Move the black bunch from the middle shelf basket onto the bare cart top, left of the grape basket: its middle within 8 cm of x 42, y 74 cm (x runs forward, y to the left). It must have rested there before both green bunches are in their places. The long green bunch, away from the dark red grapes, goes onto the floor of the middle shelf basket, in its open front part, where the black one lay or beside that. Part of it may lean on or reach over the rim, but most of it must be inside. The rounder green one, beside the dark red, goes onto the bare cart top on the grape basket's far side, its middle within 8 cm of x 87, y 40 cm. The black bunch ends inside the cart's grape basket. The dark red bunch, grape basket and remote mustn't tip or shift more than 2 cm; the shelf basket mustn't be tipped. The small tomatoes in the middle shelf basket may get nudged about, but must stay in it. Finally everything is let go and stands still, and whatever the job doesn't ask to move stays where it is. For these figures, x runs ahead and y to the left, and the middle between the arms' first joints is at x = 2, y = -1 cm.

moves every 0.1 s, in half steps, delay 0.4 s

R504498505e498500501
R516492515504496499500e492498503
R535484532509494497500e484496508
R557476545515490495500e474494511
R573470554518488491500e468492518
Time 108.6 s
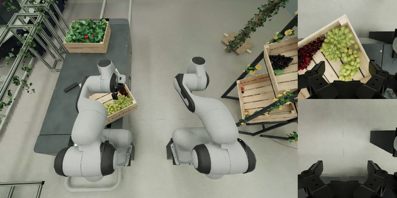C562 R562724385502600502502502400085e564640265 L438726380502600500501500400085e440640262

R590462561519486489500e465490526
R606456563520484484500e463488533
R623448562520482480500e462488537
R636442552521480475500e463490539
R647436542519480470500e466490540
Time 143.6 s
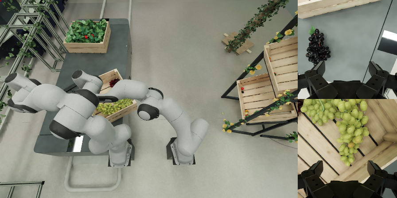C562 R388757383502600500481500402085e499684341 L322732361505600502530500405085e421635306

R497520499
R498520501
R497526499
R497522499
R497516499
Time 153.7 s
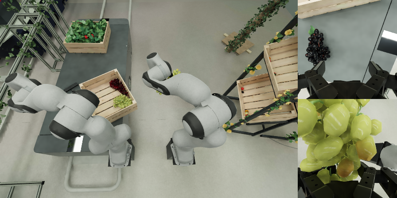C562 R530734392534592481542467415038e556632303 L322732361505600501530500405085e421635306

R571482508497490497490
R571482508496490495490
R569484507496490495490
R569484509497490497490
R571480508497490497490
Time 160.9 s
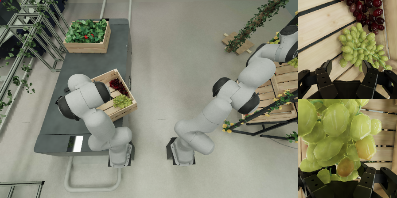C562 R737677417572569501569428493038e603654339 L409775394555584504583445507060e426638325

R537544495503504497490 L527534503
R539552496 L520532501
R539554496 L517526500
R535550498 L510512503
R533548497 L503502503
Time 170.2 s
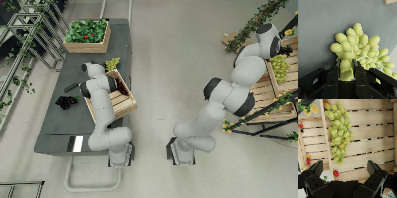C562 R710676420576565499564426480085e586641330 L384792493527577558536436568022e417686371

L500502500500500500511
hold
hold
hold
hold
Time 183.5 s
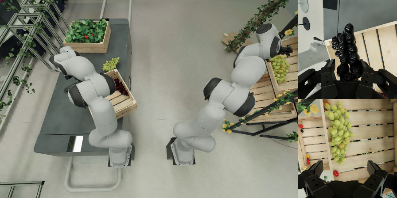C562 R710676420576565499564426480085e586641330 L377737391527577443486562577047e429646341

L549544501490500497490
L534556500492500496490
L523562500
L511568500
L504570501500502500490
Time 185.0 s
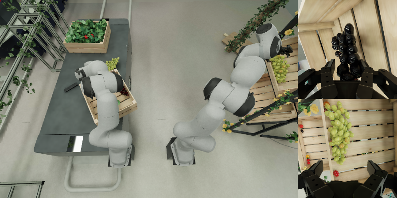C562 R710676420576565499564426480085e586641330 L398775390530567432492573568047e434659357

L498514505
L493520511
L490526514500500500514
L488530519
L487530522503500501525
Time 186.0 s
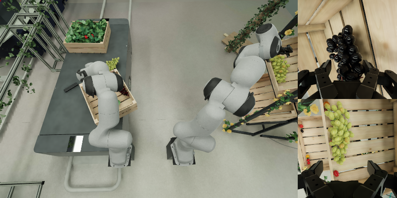C562 R710676420576565499564426480085e586641330 L396783394530567432492573568066e432665362

L489470523
L489468521
L491442516
L490416514
L491396512
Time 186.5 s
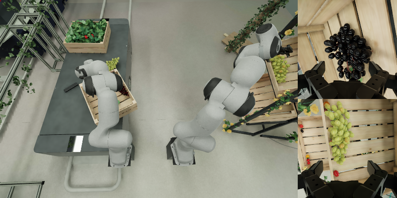C562 R710676420576565499564426480085e586641330 L393779400530567432492573568085e431668364

L491398510
L493406511
L494406513
L494444507
L496486499
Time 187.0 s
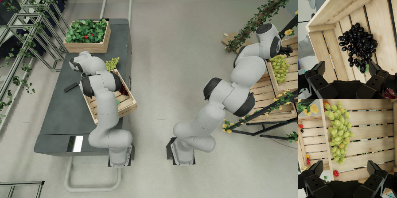C562 R710676420576565499564426480085e586641330 L391759405530567432492573568085e429664361

L497516497
L498510501
hold
hold
hold
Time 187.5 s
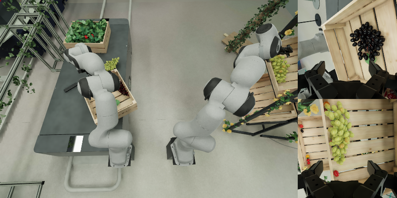C562 R710676420576565499564426480085e586641330 L390744406530567432492573568085e429660358

hold
hold
hold
hold
hold
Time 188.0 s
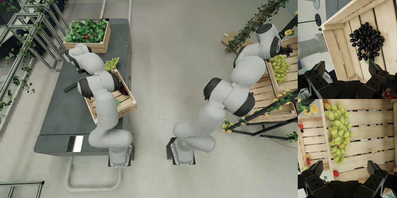C562 R710676420576565499564426480085e586641330 L390744407530567432492573568085e429661358

hold
hold
hold
hold
hold
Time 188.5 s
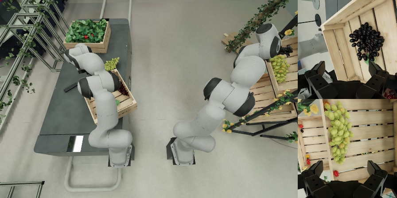C562 R710676420576565499564426480085e586641330 L390745407530567432492573568085e429661358

hold
hold
hold
hold
hold
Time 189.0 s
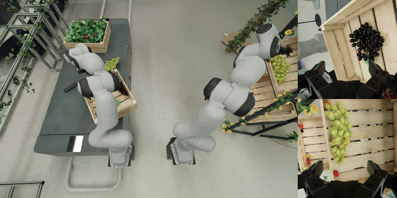C562 R710676420576565499564426480085e586641330 L390745407530567432492573568085e429661358

done
